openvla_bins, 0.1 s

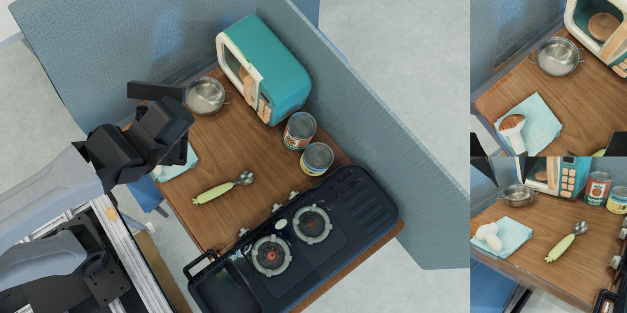R -127 -17 776, 11 -31 94, 99 12 -7, 42. Camera 889, 0 -30 -95

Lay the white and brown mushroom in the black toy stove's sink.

126 129 131 127 127 121 147
